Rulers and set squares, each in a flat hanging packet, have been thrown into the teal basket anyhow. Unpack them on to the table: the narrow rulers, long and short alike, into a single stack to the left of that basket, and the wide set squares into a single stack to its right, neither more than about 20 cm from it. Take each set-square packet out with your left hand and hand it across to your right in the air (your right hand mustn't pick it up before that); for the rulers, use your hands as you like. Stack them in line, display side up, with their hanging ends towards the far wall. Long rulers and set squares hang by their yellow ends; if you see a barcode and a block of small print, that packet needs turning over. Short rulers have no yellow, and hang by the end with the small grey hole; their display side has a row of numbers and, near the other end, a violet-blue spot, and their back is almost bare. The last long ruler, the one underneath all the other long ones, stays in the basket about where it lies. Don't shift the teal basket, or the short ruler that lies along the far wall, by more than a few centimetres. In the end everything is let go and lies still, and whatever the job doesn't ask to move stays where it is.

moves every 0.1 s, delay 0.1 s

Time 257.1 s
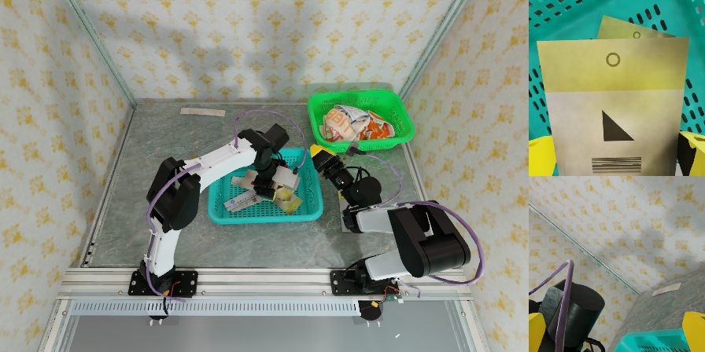C560 R538655364440475576535577554093 L512695352535594495464508407074

R472512467494482499500 L498486495502504480500
R471512465494480499500 L496476496502503476500
R470513464494478499500 L496469495502502473500
R476512469495482499500 L496477495502502478500
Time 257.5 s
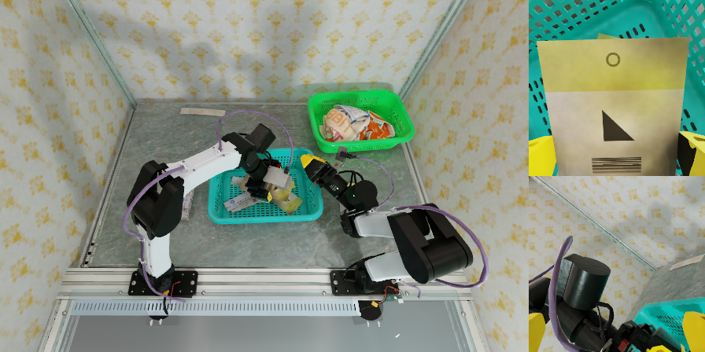C560 R529657356427478565526579556093 L509691349550586492464513408074

R476509478496484500500 L493473494501501476500
R476506487496485500500 L492471491500501474500
R481504491497489500500 L485468486497499472500
R488498494500492500500 L484462486496498470500
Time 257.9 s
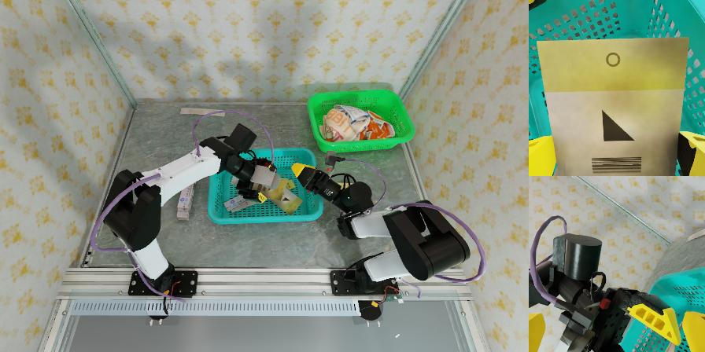C560 R522660351418481554517582555093 L504683345566575492469517407074

R494497495501496500500 L485459485495497469500
R496498495501497500500 L485460485493497470500
R496498496 L485461485490496471500
R497498496 L485461487489497471500
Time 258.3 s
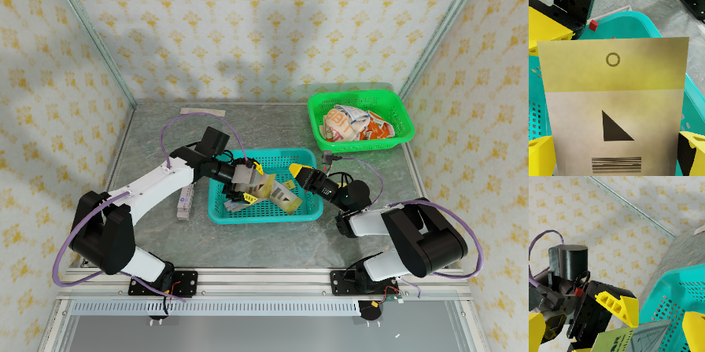C560 R520660350416481552516582555093 L497672340583555493479519404074

R497498497 L487462489486497473500
R498498498 L488463492484497474500
R499498499 L493466497481498477500
L496469502479499479500
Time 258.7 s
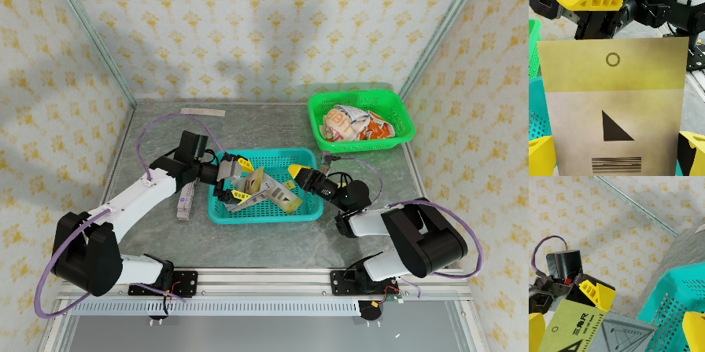C560 R519659349416481550515582556093 L492662337594533493489509401074

L502474509477500483500
L506479514475500486500
L511486520474501490500
L513495524472501494500
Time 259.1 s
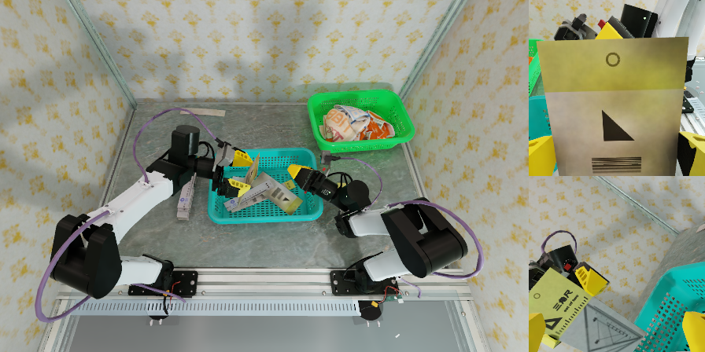C560 R519659349415481550514582556093 L493653340598516490492488401074

L516499527472501496500
L519495529474500497500
L521493530476500497500
L524494528476500498500
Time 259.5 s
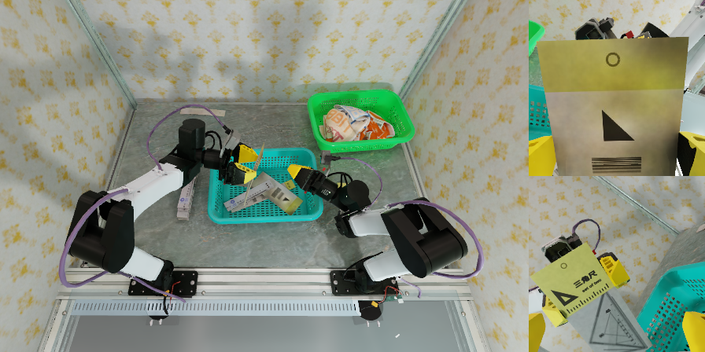C560 R519659349415481550514582556093 L497654349599511488494458410074

L524497526476500498500
L522498524478500499500
L517499520483500499500
L514498518486500498500
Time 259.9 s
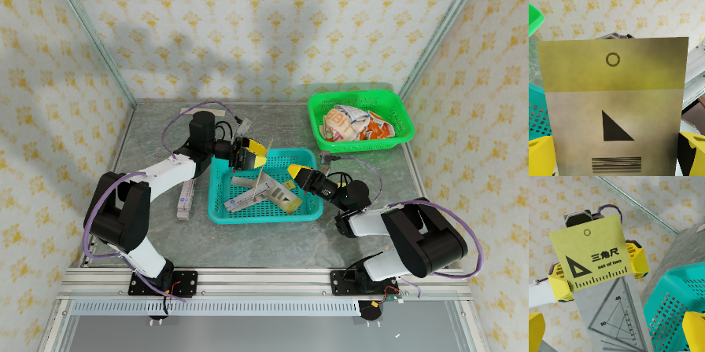C560 R519659349415481550514582556093 L504654356599508486494435424074

L512498515488500497500
L512499514489500497500
L511499512492500497500
L510497510494500497500
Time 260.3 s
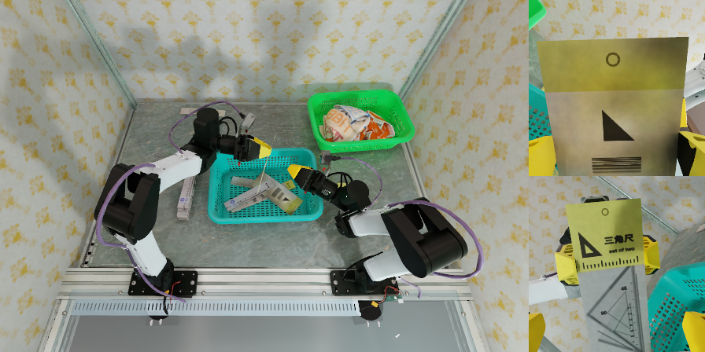C560 R519659349415481550514582556093 L507654360599505485494424435074

L508495509495501496500
L507494509495501495500
L507494508495501494500
L505496506497501495500
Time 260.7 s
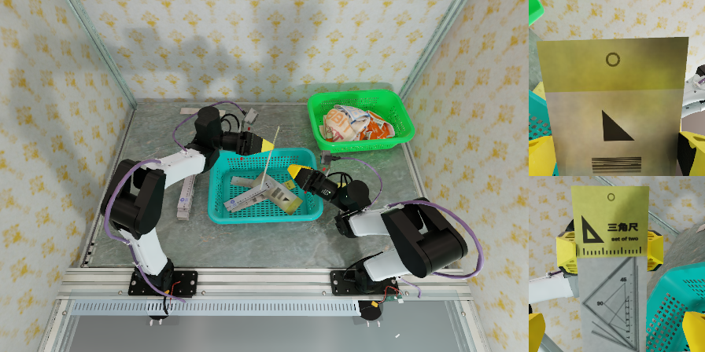C560 R519659349415481550514582556093 L508652363599501485492418443074

L504496503500501495500
L503497501502501496500
L503498501504501497500
L503502502504500498500
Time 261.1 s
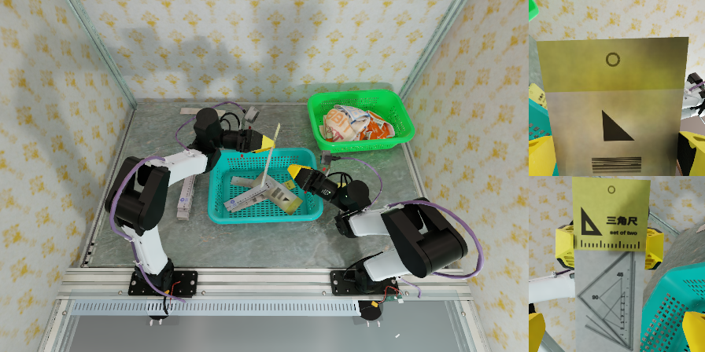C560 R519659349415481550514582556093 L509651363599498484490416447074

L504503503503500498500
L503503502503500498500
L502501502503500498500
L501498501503499498500
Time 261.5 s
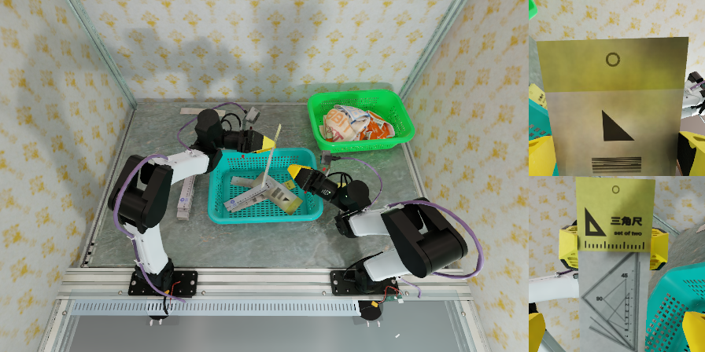C560 R519659349415481550514582556093 L509652364599498483489416446074

L500497500503499499500
hold
hold
hold
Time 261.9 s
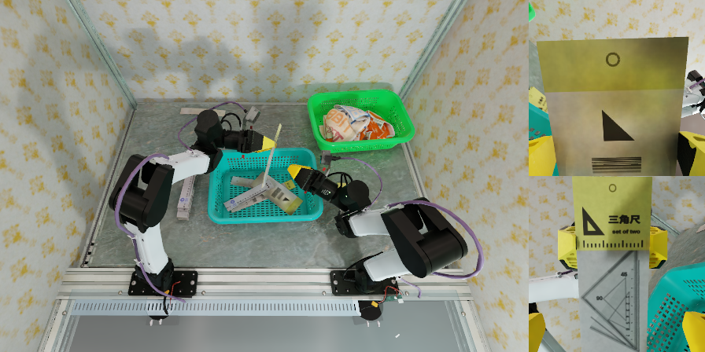C560 R519659349415481550514582556093 L509651363599497483488418444074

R489497505
R480495510499499500500
R474495513
R482507513495501498500
R485517515492502496500
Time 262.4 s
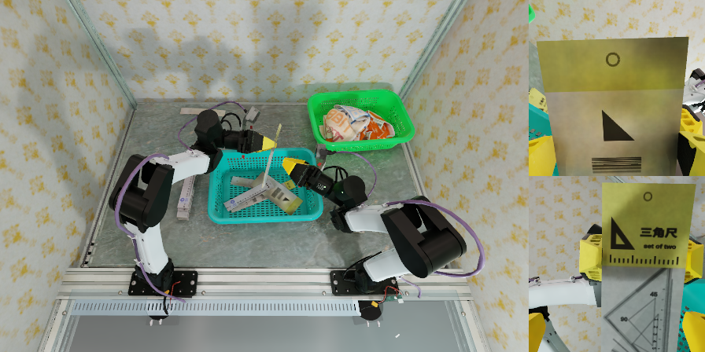C560 R514652350414475545509578561093 L509651363599497483488419443074

R486520515492502495500
R484517515493502495500
R486517513494502495500
R490519511494502495500
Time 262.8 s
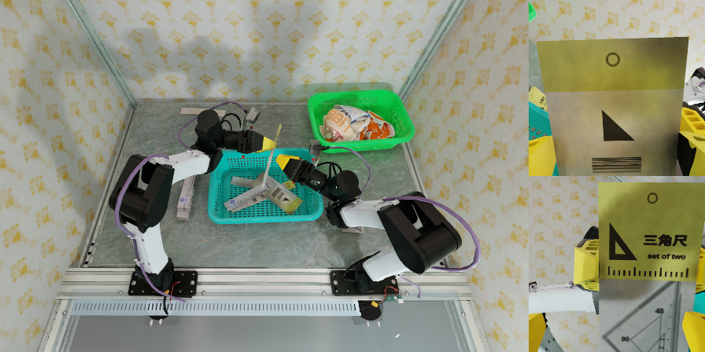C560 R510651353414476545509580560093 L509652364599497483488418444074

R491520511494502495500 L500498500
R491519510495502495500 L500498500
R489518510495502495500 L500498500
R490518509496502495500 L500498500
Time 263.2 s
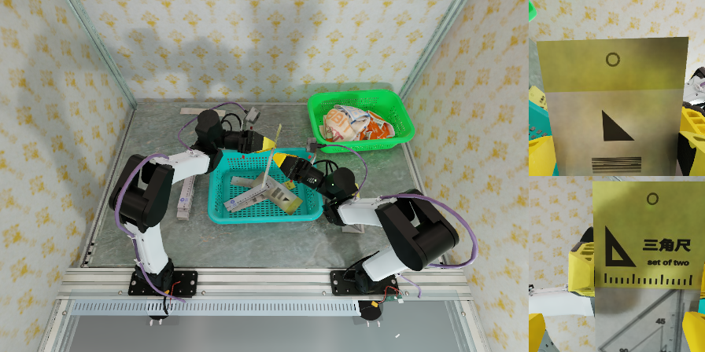C560 R508651354414476545509580559093 L509652364599497483488418444074

R491518509496502495500 L500498500
R492519509495502495500 L500498500
R493518508495502495500 L500498499
R493519507495502495500 L500498499
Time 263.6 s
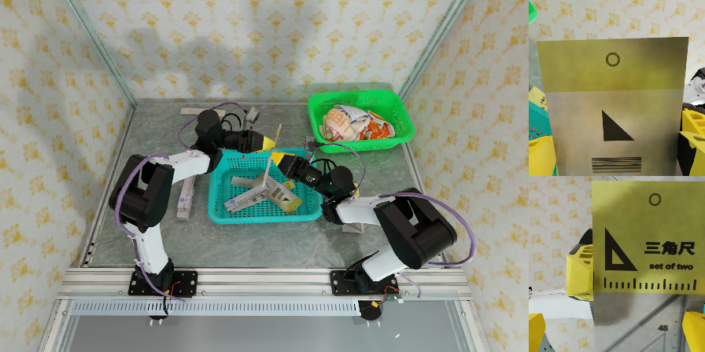C560 R507651355414476546509580559093 L509652364599497484489418444074

R493519506496501495500 L500498498
R492519505496501495500 L500498498
R492519505496501495500 L500498498
R493517503496500495500 L500498498
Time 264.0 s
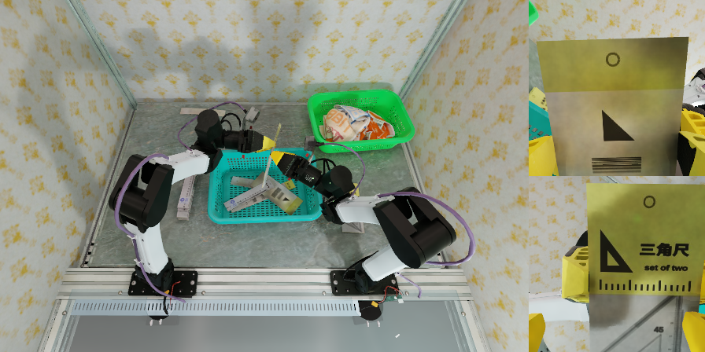C560 R507652356415477548511580559093 L509652364599497484489418444074

R495514501496499496500 L501498498
R496510499497498497500 L501498497
R497507498498498498500 L501498498
hold
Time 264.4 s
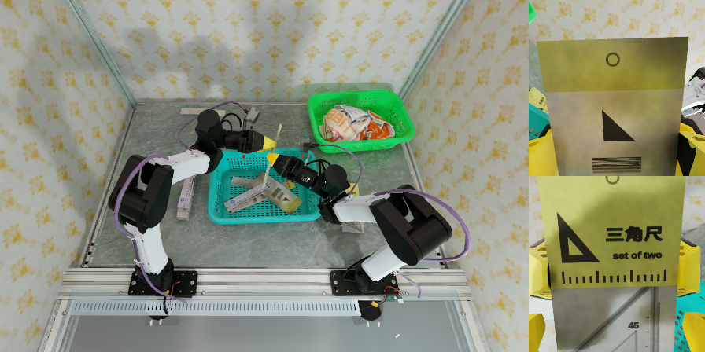C560 R505656357414483549514583555093 L510651363599497483488418444074

R504494500 L497502504
R504494500 L497503504
R503494500 L497503504
R503494500 L498503503
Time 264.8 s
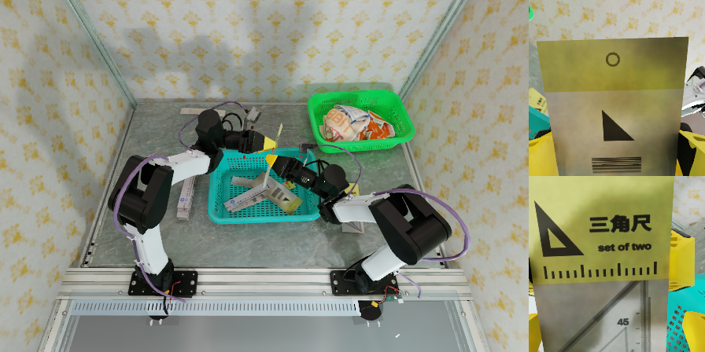C560 R504657357414484548514583554093 L510651363599497483488418444074

R503494500 L499503502
R503494500 L500503501
R503494500 L499502501
R502494499 L500502501
R501495499 L499502501
R501496499 L499502501
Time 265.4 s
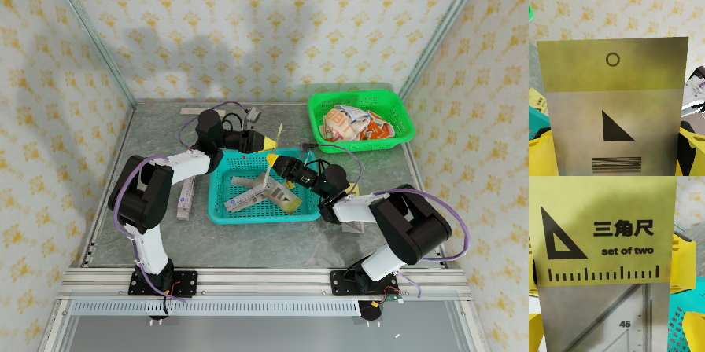C560 R505657357414483548514582555093 L510651363599497483488418444074

R501497499 L500502501
R501498499 L500502501
R501498499 L500502501
L500502501
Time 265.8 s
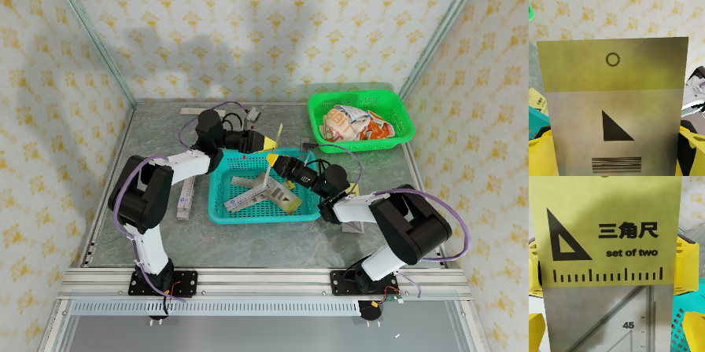C560 R505656357414482548514582556093 L510651363599497483488418444074

L500502501
L500502501
R500502500 L500502501
R500502500 L500502501
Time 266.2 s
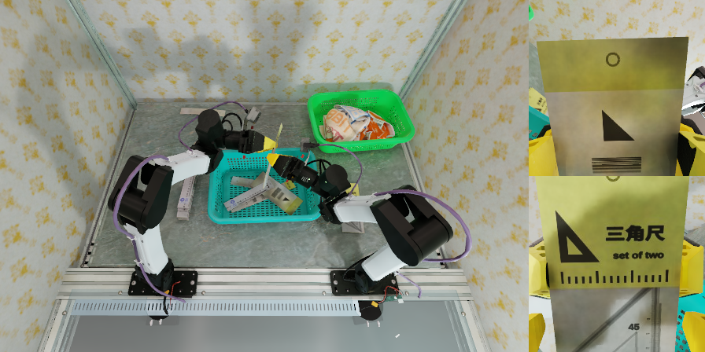C560 R505655356414482547513582556093 L510651363599497483488418444074

R500502500 L500502501
R500502500 L500502501
R502503500 L500502501
R504503500 L500502501
R504503500
R503502499
R501501497
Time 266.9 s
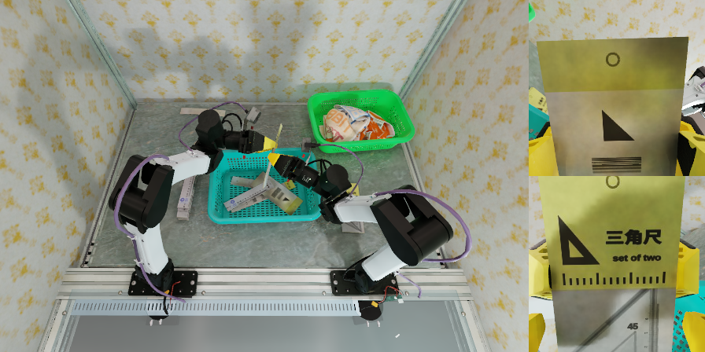C560 R506656357414482548514582556093 L510651363599497483488418444074

R500501497
R500502497499499500476
R500502498499499500476
R500502498499499500486
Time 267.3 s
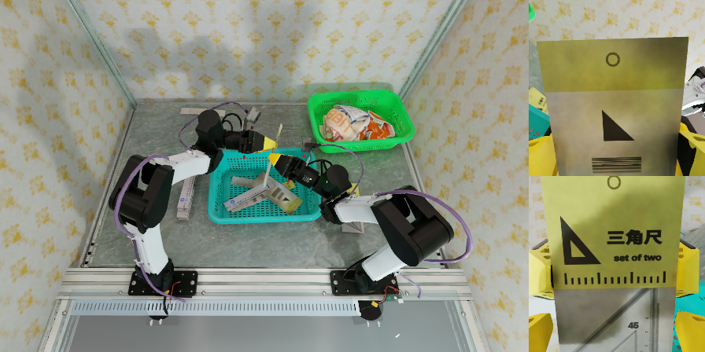C560 R506656357414482548514582556078 L510651363599497483488418444074

R500501498500499500495
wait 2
R500500498500499500506
hold
L500499500500500500519
L500499500500500500519
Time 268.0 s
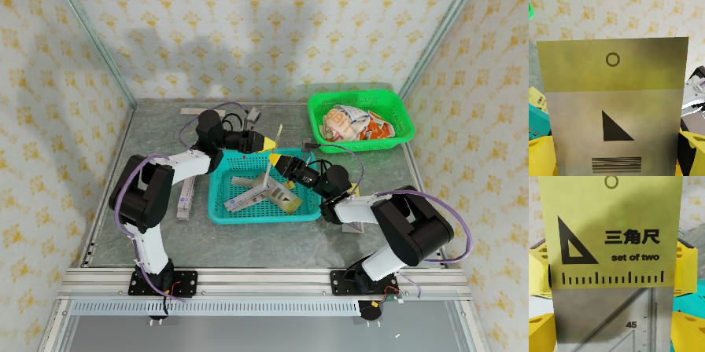C560 R506656356414482548514582556073 L510651363598497483488418444077

L500499500500500500512
R500497503
R500497503
R500497503
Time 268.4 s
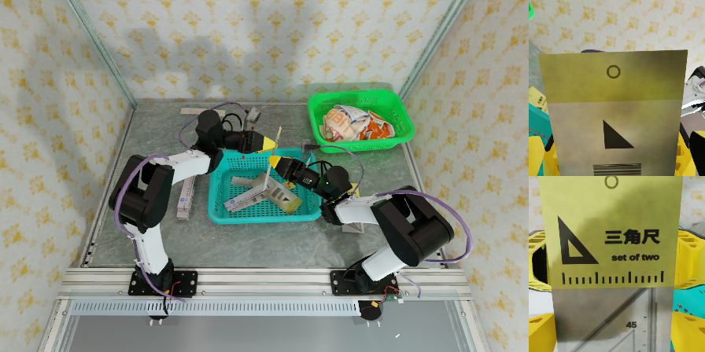C560 R506657355413483547514582556073 L510651363598497483488418444092

R500497504
R500497503
R504498501499502498500 L495499501
R509498500497502496500 L489500502
R515502499493504489500 L479500503
R517512498489504481500 L471501503
R516524497484504475500 L468502500
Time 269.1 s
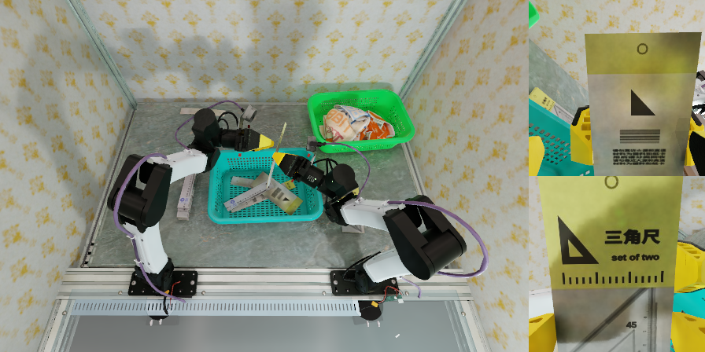C560 R510651355415483549516581556073 L506651365599497485489418444092

R514535497481504471500 L468504497
R512541498479504469500 L474506494499503500500
R513545497478504469500 L478507493499503501500
R516545495478505468500 L487509493498503501500
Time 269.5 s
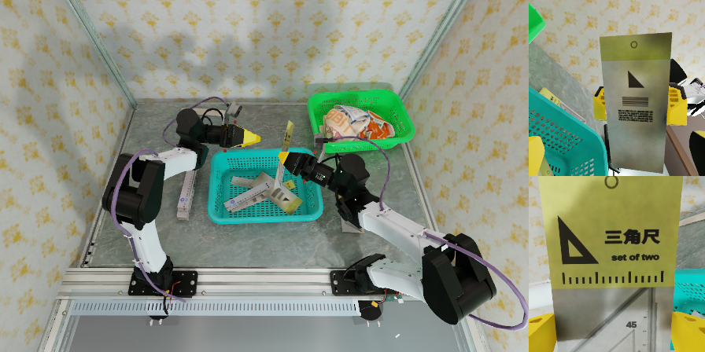C560 R514651353416505554535581548073 L496649368599496485488419442092

R519544494479505468500 L493509493497503501500
R522541492480506469500 L498509493497502501500
R524539491481505469500 L500510494496502501500
R526538489481505469500 L500508495496501501500
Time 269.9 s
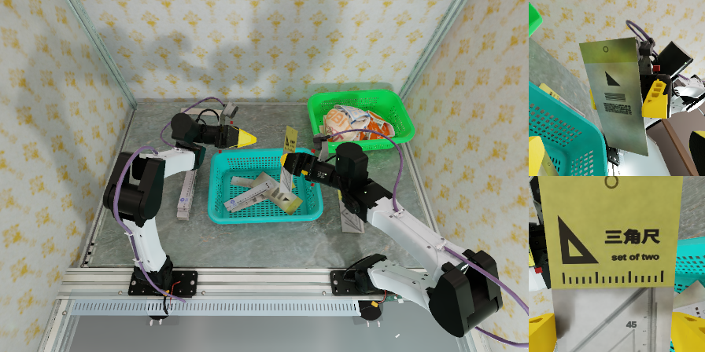C560 R518657353423533555556576533073 L494650367598496483487420442092

R527536488482505469500 L500509496496501501500
R528536486482505469500 L500509497497500501500
R529538485481505469500 L500506499
R530540485480504469500 L501504500
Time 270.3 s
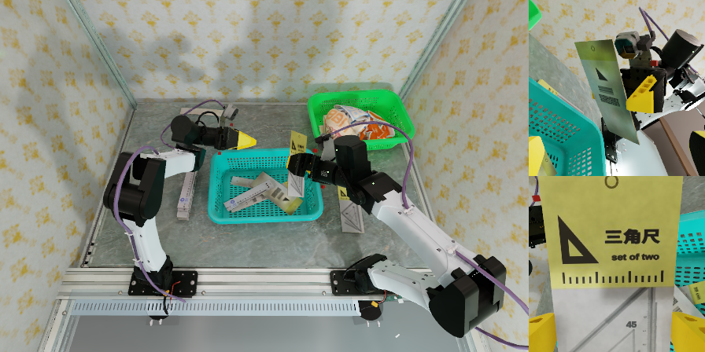C560 R525660352438556555575564520073 L494651366598497483487419443092

R529539483480504469500 L501501501
R529536481480503469500
R529534480480503469500
R530531480480503469500
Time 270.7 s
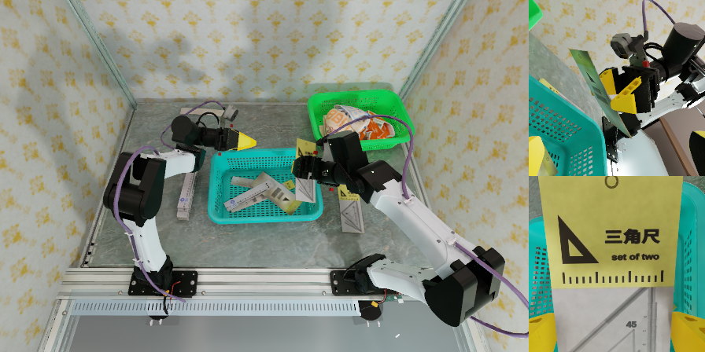C560 R532666350456576549588546507073 L494652366598497483487419443092

R530530480481503470500
R525525481484501476500
R524522481485501478500 L500498499
R521519482486501479500 L500497500
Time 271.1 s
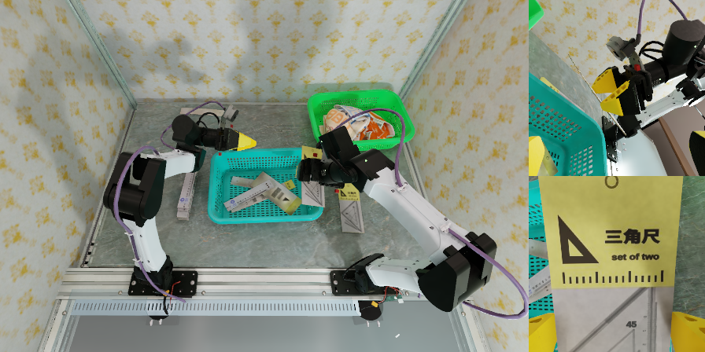C560 R538671348475588541596528499073 L494652366598497483488418444092

R519518483486500480500 L500497500
R518517483487500481500 L500497499
R516515484488500485500 L500497499
R515514485489500486500 L500498500
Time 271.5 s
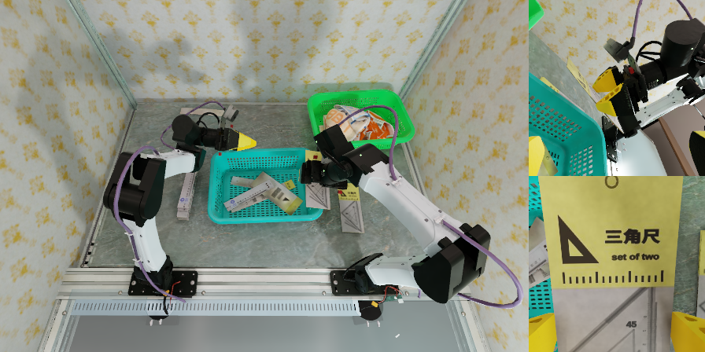C560 R541673347486593535599516496073 L494652366598497483488418444092

R515514485489500485500 L499498500
R516514485488501484500 L499498500
R514513485488501486500 L500498499
R513511486490500488500 L500498499
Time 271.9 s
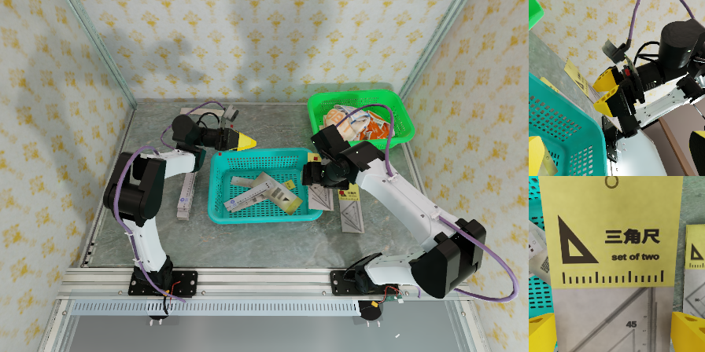C560 R543674346493595532599509494073 L494652366598497483488418444092

R511510486491500490500 L500498499
R509509486492500492500 L500498500
R508509487492500492500 L500498499
R508509487492500492500 L500498500
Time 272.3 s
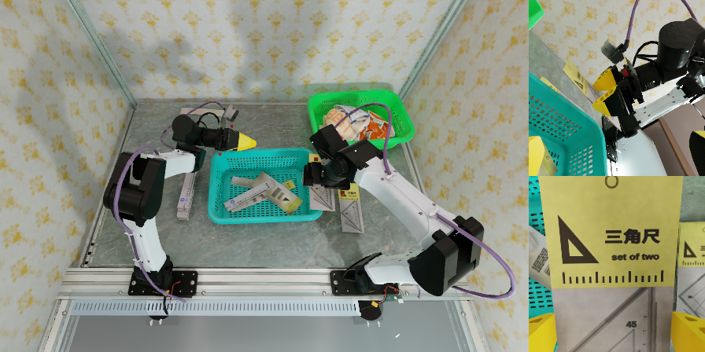C560 R544675346496595531600506494073 L494652366598497483488418444092

R507508488492500493500 L500498500
R507506490494500495500 L500497500
R505503492496500497500 L500497500
R503501495 L500497500
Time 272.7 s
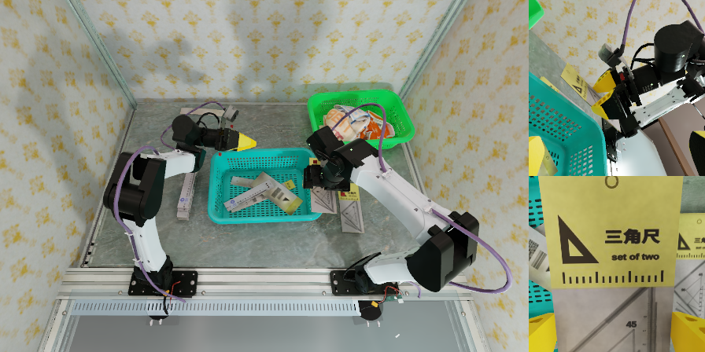C560 R546677344501597526600501494073 L494653366598497483488418445092

R501500498 L500498500
hold
hold
hold
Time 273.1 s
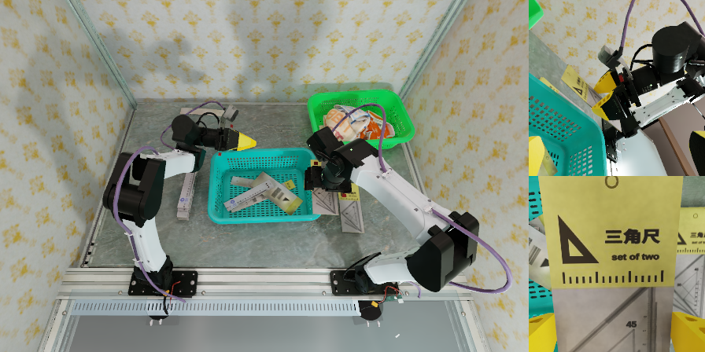C560 R546677342502597524600499494073 L494652366598497483488418444092

hold
L503503497504500502500
L506507494508500505500
L509514490513504508500
L513523487516508511500
L517532485518513514500
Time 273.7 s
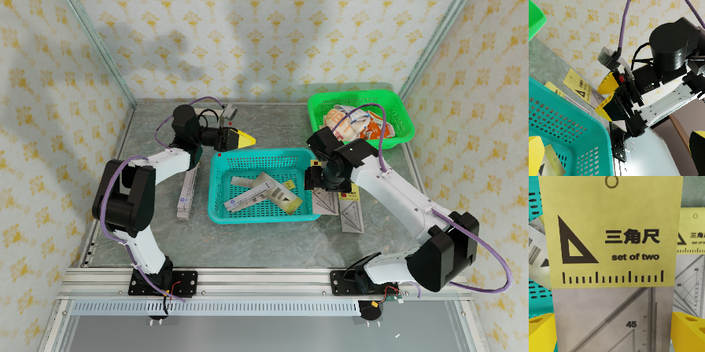C560 R546677343502597524600499494073 L494650365599500484490423436092

L518537477521516517500
L518540470524518520500
L517545463526521523500
L516547458527523525500
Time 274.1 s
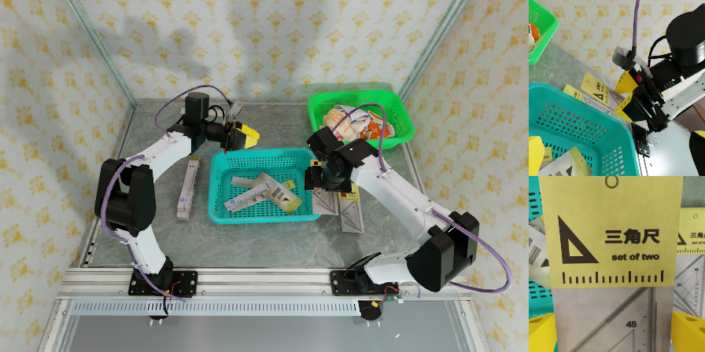C560 R546677343502597524600499494073 L497652368598510485495434425092

L513543454528525526500
L510538454528528525500
L506534458524528524500
R515503499 L502532466518525521500
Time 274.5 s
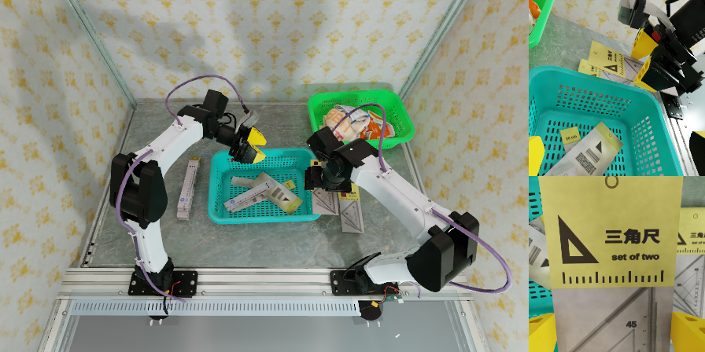C560 R546677343502597524600499494073 L503659363591536478495458409092

R530504499 L498530473512521518500
R531505498 L498525481505516513500
R535508496 L501520485504514511500
R534510495501496502500 L503517486503513510500
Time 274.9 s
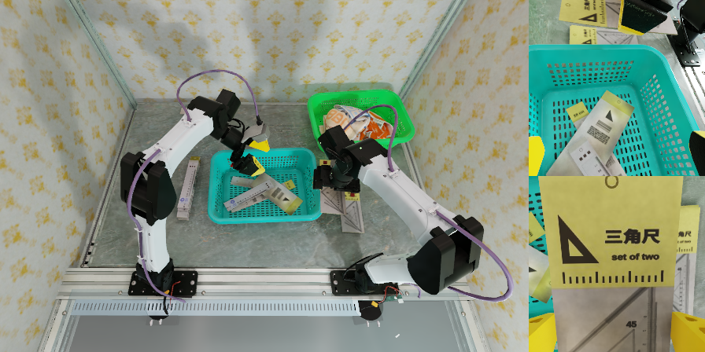C560 R554678343505597523599498490073 L503664358578557473484476404092

R538513495500495502500 L504516487503512510500
R535520496501495502500 L505515487503513510500
R528527498502493502500 L505516487503512510500
R524533498502493502500 L505517487503512510500
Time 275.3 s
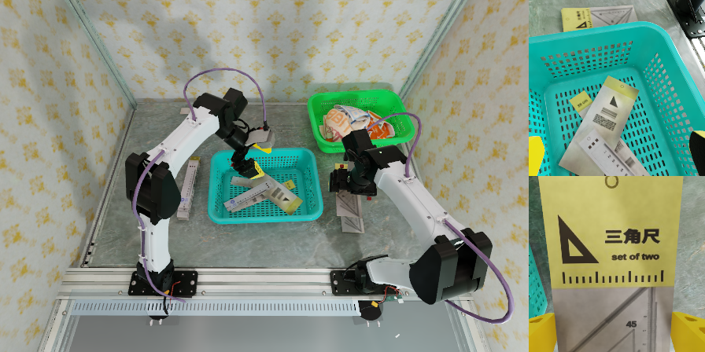C560 R567683341505598521599497488073 L503665356569567474476487404092

R519536500503494502500 L505518486504512511500
R516537502505494502500 L506517487505512511500
R511534503506494502500 L506517488504511510500
R508530505506495503500 L505518488506512511500
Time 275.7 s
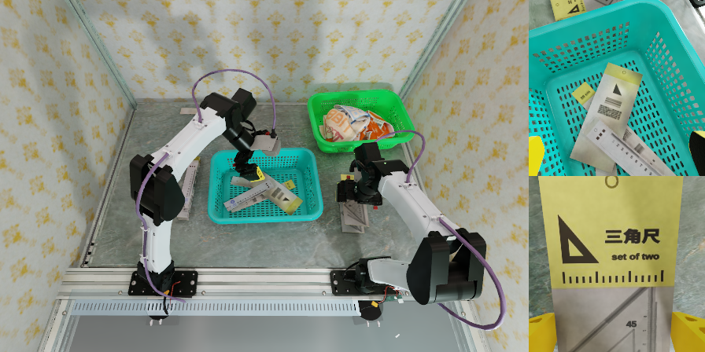C560 R575695339505598518599497490073 L505667355559577477468497405092

R505525507506495503500 L505518488506511511500
R503522507506496502500 L505516489506511510500
R501522505504496502500 L506514489507511510500
R500521503503497502500 L506513490507511509500
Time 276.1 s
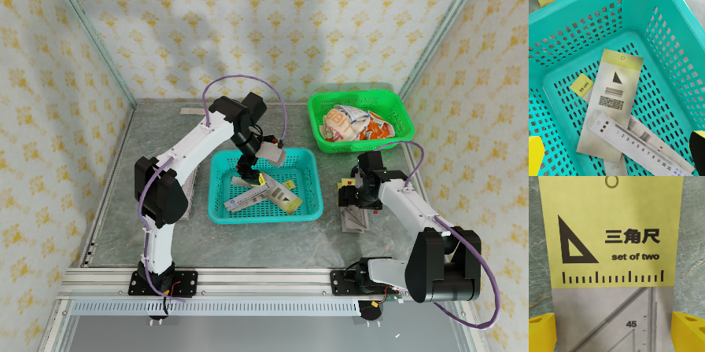C560 R577703339504598521600498492073 L506671353549585481459503409092

R500519502502497502500 L506511491507511509500
R499513501502498502500 L505508493504508506500
R499512500502498502500 L505508493505509506500
R499512499501498502500 L506508493505510507500
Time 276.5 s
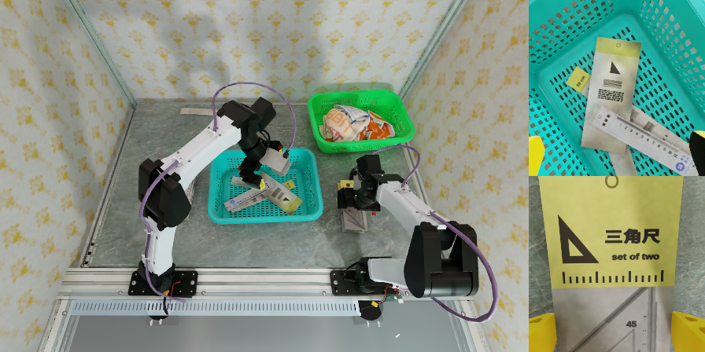C560 R577706340504597522600498492073 L506673351539591486451508413092

R499514498 L508508491507512508500
R499514497 L509508490506513509500
R499513497 L508510491505513510500
R499511497 L505510493502510508500
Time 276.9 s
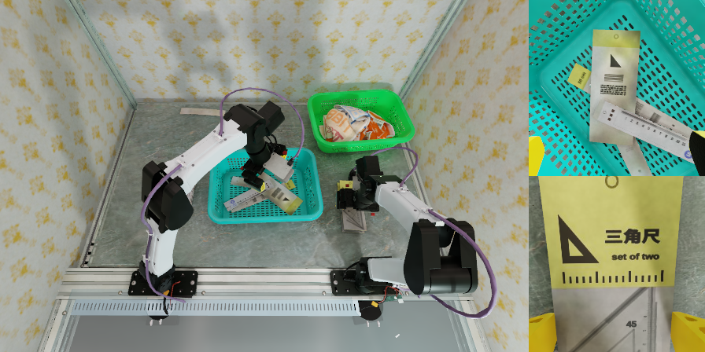C560 R577708341504597522600498492073 L508673350532595494443514419092

R499509497 L501514492497506507500
R499507497 L499517491494504506500
R499507496 L499516491492503505500
R499507496 L500516490492503504500
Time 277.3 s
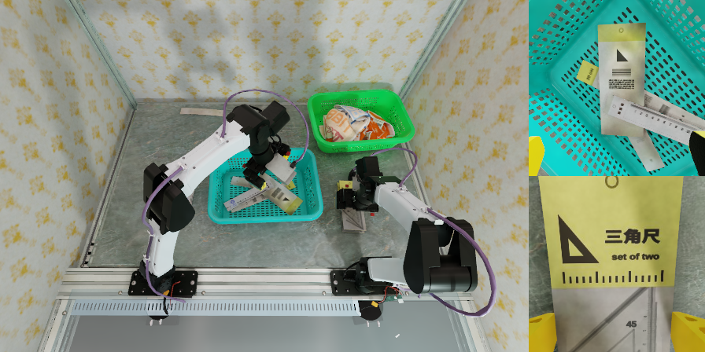C560 R577709341504597523600498493073 L508672351529596499439517423092

R499506496 L501516490492503504500
R499503499 L501513490492502503500
L502506491494502501500
L503500493496501499500
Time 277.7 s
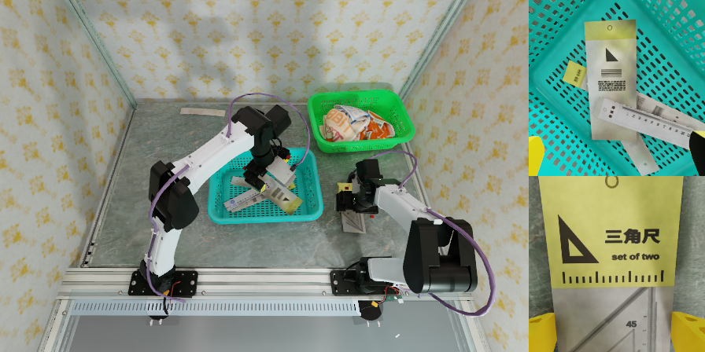C560 R577711340502597522600499494073 L508677350524597494437510423092

L503496495
L503497497
L502499498
hold
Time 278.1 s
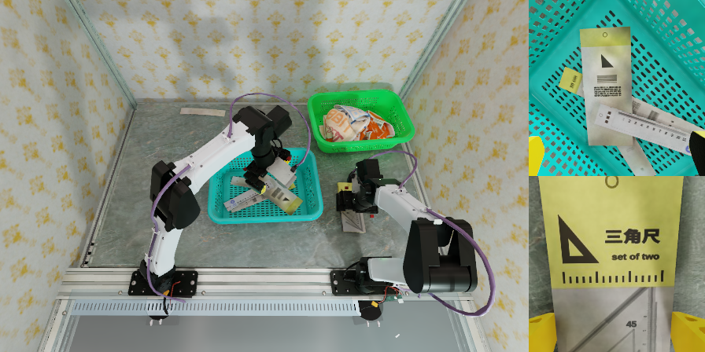C560 R577711340502597523600500494073 L508677349525596491436509423092

hold
hold
hold
R500500499500500500520 L497500501500495500500
